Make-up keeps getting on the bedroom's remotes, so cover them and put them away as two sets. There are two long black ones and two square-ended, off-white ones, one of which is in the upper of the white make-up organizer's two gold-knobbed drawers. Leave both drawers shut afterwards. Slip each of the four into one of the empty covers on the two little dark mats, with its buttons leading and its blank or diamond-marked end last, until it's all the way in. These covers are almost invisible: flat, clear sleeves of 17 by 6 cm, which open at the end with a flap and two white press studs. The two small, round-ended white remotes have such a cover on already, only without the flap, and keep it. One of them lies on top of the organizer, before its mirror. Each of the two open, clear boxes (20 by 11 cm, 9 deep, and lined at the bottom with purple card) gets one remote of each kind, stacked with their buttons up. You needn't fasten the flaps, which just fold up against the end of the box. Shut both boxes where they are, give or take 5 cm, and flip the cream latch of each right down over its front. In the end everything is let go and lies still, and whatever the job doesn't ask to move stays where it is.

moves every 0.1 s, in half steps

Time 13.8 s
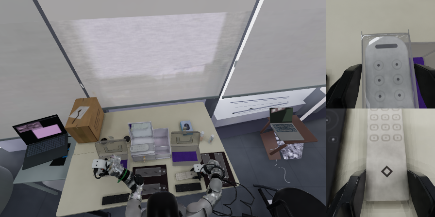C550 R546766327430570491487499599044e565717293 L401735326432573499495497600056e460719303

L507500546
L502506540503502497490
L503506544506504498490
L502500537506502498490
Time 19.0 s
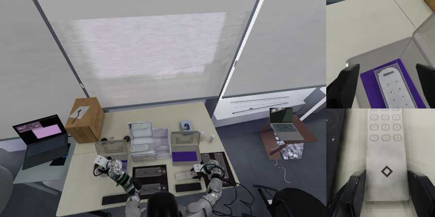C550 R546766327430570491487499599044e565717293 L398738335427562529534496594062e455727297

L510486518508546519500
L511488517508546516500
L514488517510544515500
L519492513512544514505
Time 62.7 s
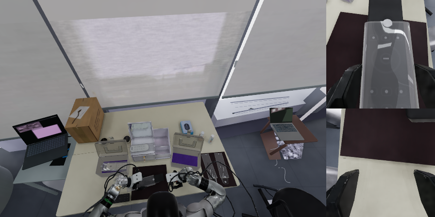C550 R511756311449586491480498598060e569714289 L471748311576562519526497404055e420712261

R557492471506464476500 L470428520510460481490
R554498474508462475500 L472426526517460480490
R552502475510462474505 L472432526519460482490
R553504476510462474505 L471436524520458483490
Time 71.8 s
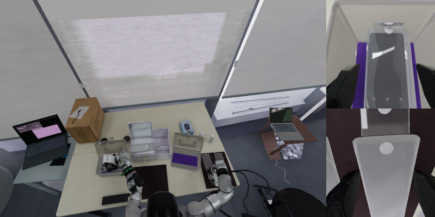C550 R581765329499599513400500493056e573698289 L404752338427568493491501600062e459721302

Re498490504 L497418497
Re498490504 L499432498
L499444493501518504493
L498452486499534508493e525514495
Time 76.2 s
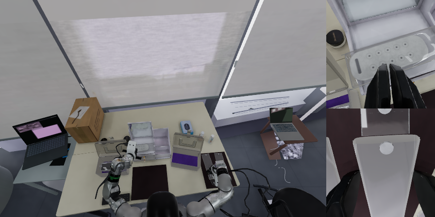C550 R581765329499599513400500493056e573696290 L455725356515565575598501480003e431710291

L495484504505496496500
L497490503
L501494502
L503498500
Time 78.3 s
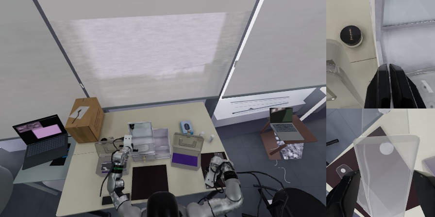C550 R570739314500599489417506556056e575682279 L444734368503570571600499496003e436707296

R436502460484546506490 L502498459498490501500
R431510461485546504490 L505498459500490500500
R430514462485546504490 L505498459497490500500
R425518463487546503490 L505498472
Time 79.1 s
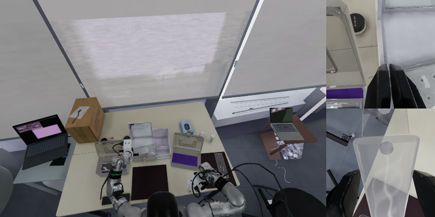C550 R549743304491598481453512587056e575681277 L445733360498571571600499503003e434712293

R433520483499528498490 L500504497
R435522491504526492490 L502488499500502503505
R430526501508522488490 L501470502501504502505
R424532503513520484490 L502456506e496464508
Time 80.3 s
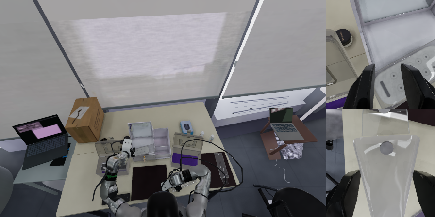C550 R520762309509600503471500596056e549697309 L449725358518567572597499477030e429705290

R501536510506504498490 L518498487508536501512e477482472
R503522503502500499517e493496504 L517498486507540502518e479480471
R497510500500498500517e490484503 L518502485506542501513
R496504493497498500513 L521504485503542500519
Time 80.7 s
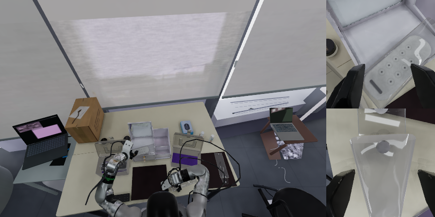C550 R520765311511599505473498596070e547698310 L453725354536564568589499454053e426702286

R499504490 L517500486506542501513
R498502494 L511500488501542502518
R498500494 L505494491503540503513
Re494484502 L496494495500540503511
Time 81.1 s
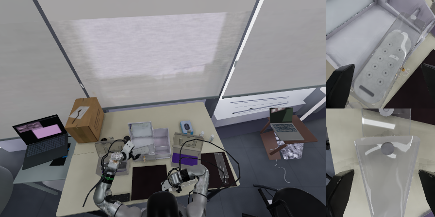C550 R520766310511599505473499596071e547698310 L456724352553563556573499432074e426700285

Re494482502 L490494498500540503505
L492498506498532504500
R500504497 L498506507499524506500
L503510510498520504500
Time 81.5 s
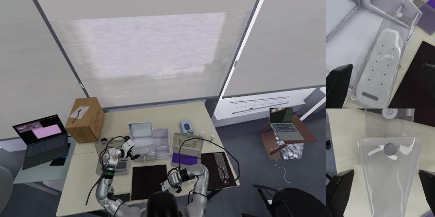C550 R520766310511599504472499596071e546696310 L457724352562564544559499419077e428699288

L502506509500518503500
L499502508500510503500
L493500504
L494498502
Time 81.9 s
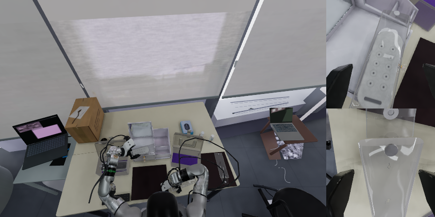C550 R520766310511599504472499596071e546696310 L457725353564565540554499416077e429699291

L497496503
L495496504
L497498503
hold
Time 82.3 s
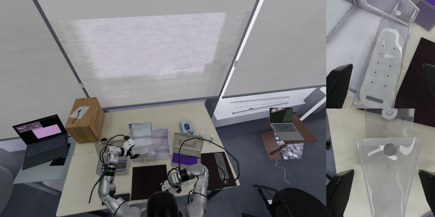C550 R520766310511599504472499596071e546696310 L457725353564565541554499416077e430699291

hold
hold
R506476501 L517522512496506508500
R510454502 L532546523491512518500
R508458501 L527544519490510516500
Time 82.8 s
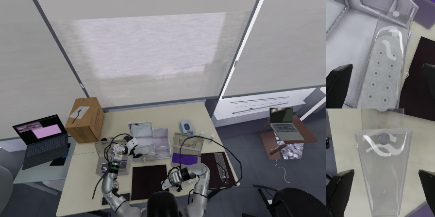C550 R521761311511599506472498596071e548692309 L462729356563569535549500413077e433700294

R510452499495506512500 L505550512492504512500
R510442502491510520500 L494550505497500505500
R507452505495508519500 L500540503
R493474501494506524500 L497522500500500503489
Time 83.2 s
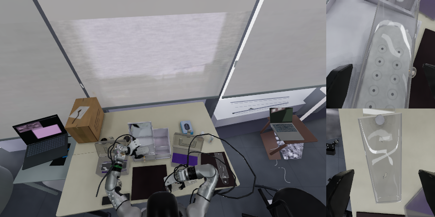C550 R523753312502600501479499598071e555684304 L462735356561572532548499412075e435702297

R491484502493510529500 L498506501500498503489
R495482512495516535500 L499506498498498501466
R490484513495512538500 L499504498498498501471
R491484518496512539500 L499504498498500501479
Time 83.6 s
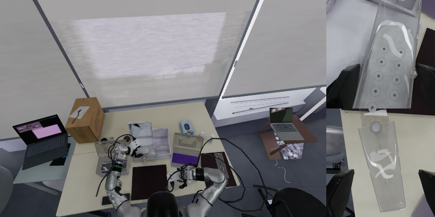C550 R523750313482598498489500599071e564684298 L462736357561572533548500412060e435702297

R492484522496510539500 L496504498498500501479
R498482525498510538505 L496504498498500501479
R499484524500508534505 L497502500
R501484523502508527500
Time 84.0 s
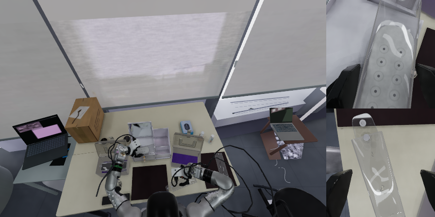C550 R523748316461592498496500600075e570685291 L462736357561572533548500412060e435702297

R500486518502506522500
R501488517503506519500
R503490516501504517500
R506490516501506517500
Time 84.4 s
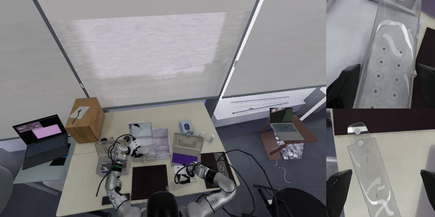C550 R523746319451587500500500600075e572685289 L462736357560573533548500412060e435702297

R506490513502504514500
R505492509501504510500
R501496504
hold
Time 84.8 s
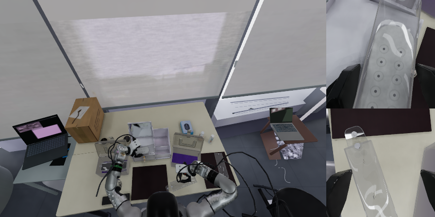C550 R523745320447585501501499600075e573685287 L462736357560573533548500412060e436702297

hold
hold
hold
hold
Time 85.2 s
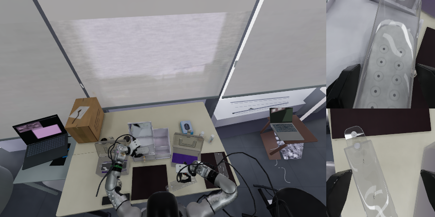C550 R523745320447585501501499600075e573686287 L462736357560573533548500412060e435702296

hold
L504480486500502497490
L508460472500504497490
L523466450501516494490
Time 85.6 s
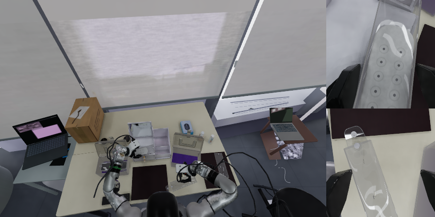C550 R523745320447585501501499600075e573686287 L461734353559574531548499412060e433701294

L543482436502530490490
L544492443505530491490
L545506447506526492490
L547518450508524494490
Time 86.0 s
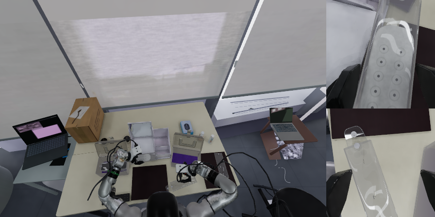C550 R523745320447585501501499600075e573686287 L466736343565573522535497406060e429702289

L546526449506522492490
L547528453508522494490
L545532454508520494490
L544534456507518496490
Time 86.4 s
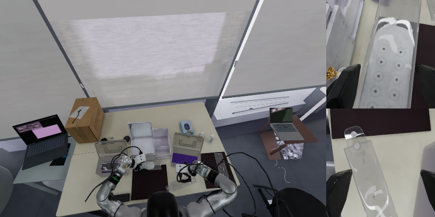C550 R523745320447585501501499600075e573686287 L472745334567573514524497403060e427706285

L541540458506518498490
L539546460506520498490
L535550463506522498490
L528558474506516498490
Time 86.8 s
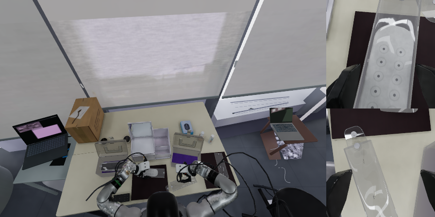C550 R523745320447585501501499600075e573686287 L478755326568573508514497401060e427711283

L520564486505512496490
L512546495503506497490
L504528502e509528495
L503518503e506522495
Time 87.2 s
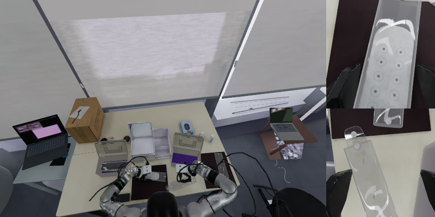C550 R523745320447585501501499600075e573686287 L479764325568573506511497401060e428716283

L505508506505500496490
L502498506
R470504504 L503498503503500497514
R440506509500504503500 L503498503503500497512
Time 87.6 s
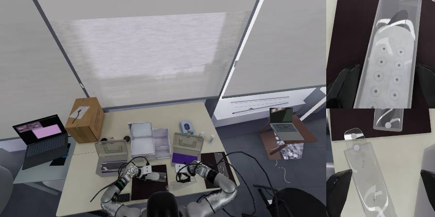C550 R521745320446584501502500600075e572686289 L479765325568573506510498401066e429717283

R428508510501506504500 L504496502502500496509
R426504512501506504500 L502474499
R424504511501506504500 L496456498
R425504513502506506500 L493446498
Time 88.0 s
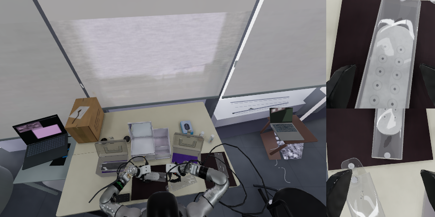C550 R507747321444583501504501600075e565689298 L478762325568573507511499401070e427715282

R428504516504508505500 L477446485502502499500
R425502516504508505500 L460448474501504502500
R426502515501506504500 L451450466
R429504518504506505500e450530534 L451468460501506502500
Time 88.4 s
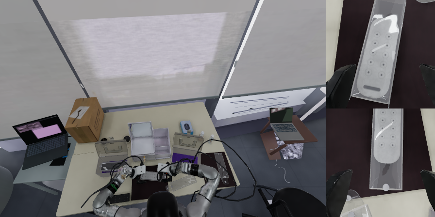C550 R494749323441581503507501600075e557693305 L469754321566575507511500401070e423708277

R429510518504506505500e446534529 L444482458
R426512517504506505500 L439492457503504503500
R455506514 L464490475
R481500511 L459494482504500502500
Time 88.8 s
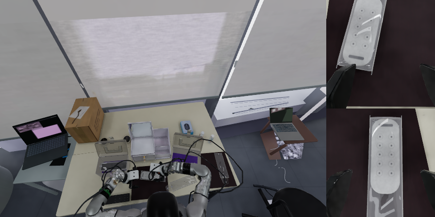C550 R483752324440580505509501600075e549698309 L460754314564576506509500400070e420702269

R499496508 L448498478503496503500
R497496503 L424502472501492507500
R496496501 L452496486
R496496501 L452496486501496502500
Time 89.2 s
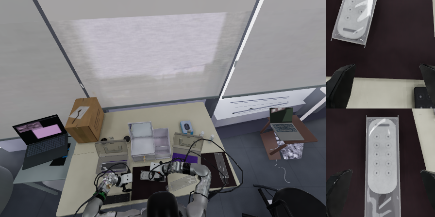C550 R483751325440580506510500599075e549698309 L450754310561579508512501401070e419697265

R497496500 L441498476501496504500
R498496501 L419500468499494508500
L447498479499496506500
L448496481499496506495
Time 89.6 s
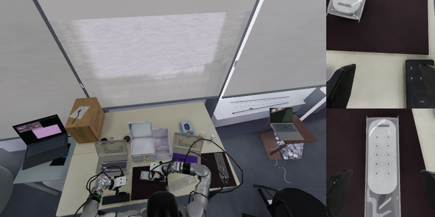C550 R483751325440580506510500599075e549698309 L440754306558581509513501401069e420694263

L437494472498498507495
L420492463498496510500
L445494475499498506500
L444492474499498506500
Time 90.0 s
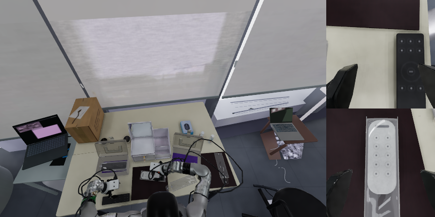C550 R483751325440580507510500599075e549698309 L430753301555583509514501401066e420692262

L438492469498500507500
L428490464498498510500
L443492472499498508500
L453496474498498507500
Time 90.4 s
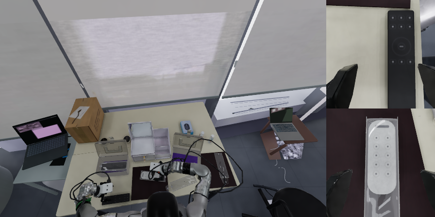C550 R483751325440580507510500599075e549698309 L421752297552585508513501401066e420693261

L458498475498498507500
L461500475498498507500
L465498477498498507500
L472500482
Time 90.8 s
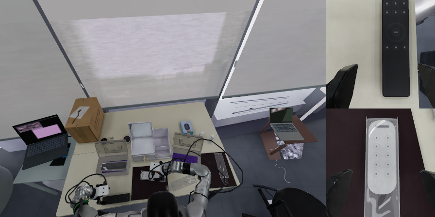C550 R483751325440580506510500599075e549698309 L416752294550586508512502401066e419695261

L475500482
L476500484
L475498482497498505500
L476498484498498507500
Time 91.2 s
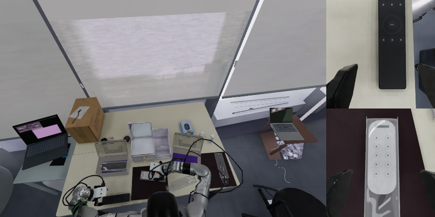C550 R483751325440580506510500599075e549698309 L413752292549587507512502401066e419696262

L480498485498498507500
L485500489
L488500492
L490500491
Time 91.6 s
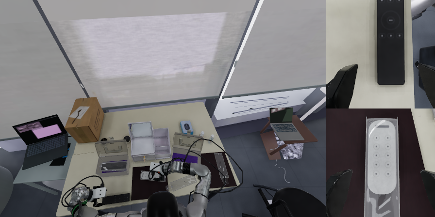C550 R483751325440580506510500599075e549698309 L412753291548588507512502401066e419696261

L491498492
L491498492
L492498494
L493498495
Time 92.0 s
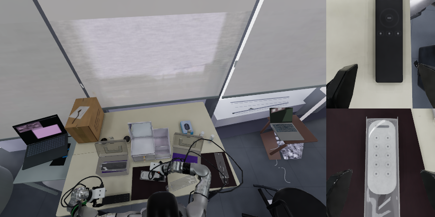C550 R483751325440580506510500599076e549698309 L411752291547588507513501401066e419696261

L497498497
hold
hold
hold
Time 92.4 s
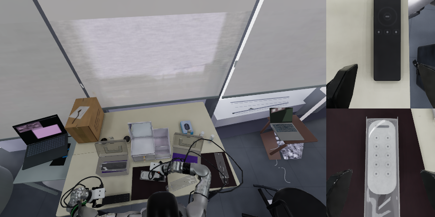C550 R483751325440580506510500599076e548698309 L411752290547588506513500401066e419696261

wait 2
R489522499499500493500 L502524499500500503500
R479538497499498490500 L502542499499500508500
R483538498499500490500 L502544496496502508500
R495536504501502492500 L502540493495502507500
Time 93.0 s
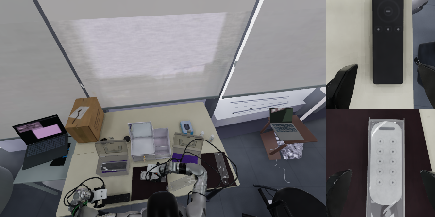C550 R480755325443582505509500600076e544700310 L411758290544590506512500401066e419697261

R500538503499502493500 L502536496
R500538500 L500532497500500503500
R500532500 L500528500501500504500
R499526498 L497524500
